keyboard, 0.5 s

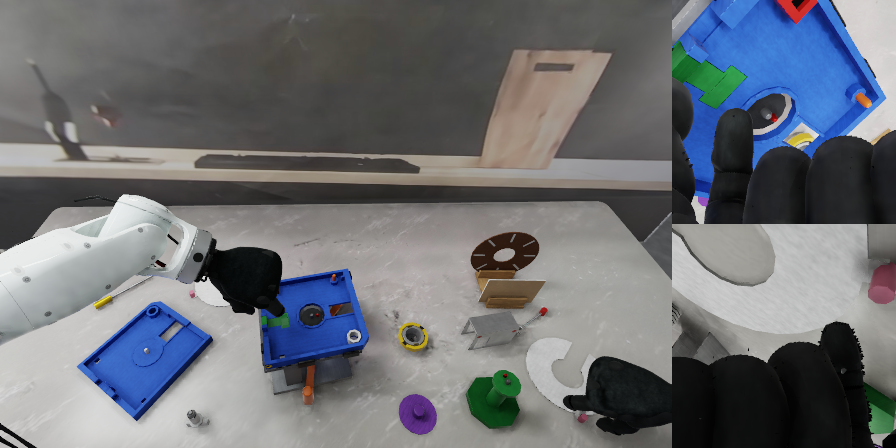R 444 678 227, -19 97 -18, 71 0 -70, 29, tips 0 -129 186, 12 -161 189, 2 -129 114, 45 -151 89, 21 -128 75. L -129 558 358, -4 100 -1, 97 4 22, 21, tips -20 146 202, -21 166 191, -16 130 115, -2 131 104, 11 127 97. Camera 711, 0 70 72, 100 -1 0

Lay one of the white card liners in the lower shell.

R> f15 s1 z2 L> z3
